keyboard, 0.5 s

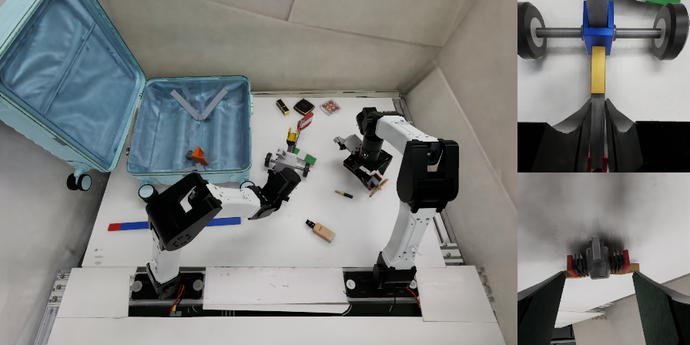R 384 812 455, 15 99 -7, 76 -7 64, 74. L 71 824 441, 26 55 80, 95 1 -32, 14. Camera 850, -1 86 51, 100 1 0

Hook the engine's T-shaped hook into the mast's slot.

R> a7 r4 s10 i11 e13 l8 L> x14
